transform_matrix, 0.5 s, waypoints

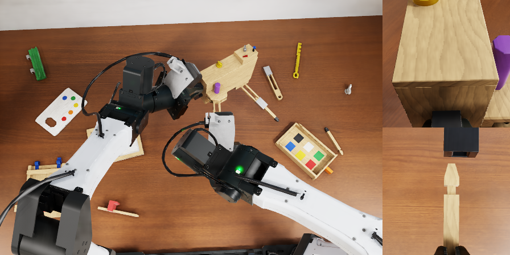R 245 -38 192, 53 -2 -85, -3 -100 1, 7. L 405 1 196, 42 -79 -45, -88 -48 1, 14. Camera 27 32 896, 37 -2 -93, -5 -100 0
right matrix: 0.849 -0.026 0.527 0.245 -0.019 -1.000 -0.019 -0.038 0.528 0.006 -0.850 0.192; gripper: 0.007
left matrix: 0.226 -0.877 0.424 0.405 -0.389 -0.480 -0.786 0.001 0.893 0.013 -0.449 0.196; gripper: 0.014

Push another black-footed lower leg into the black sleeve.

right matrix: 0.853 -0.042 0.520 0.248 -0.029 -0.999 -0.035 -0.043 0.521 0.015 -0.853 0.187; gripper: 0.000
left matrix: 0.227 -0.877 0.423 0.405 -0.389 -0.480 -0.786 0.000 0.893 0.014 -0.450 0.196; gripper: 0.000
